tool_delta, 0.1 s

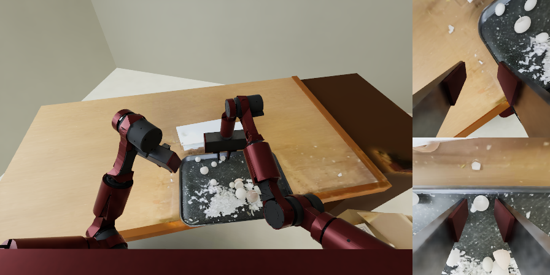R 68 679 474, -1 100 9, 99 0 11, 35. L -147 601 377, 15 97 19, 87 -3 -49, 43. Base. Head 0 50. Camera 718, 0 76 65, 100 0 0

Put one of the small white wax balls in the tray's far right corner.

R500500509500500500498 L500500500500500500498 B500500500
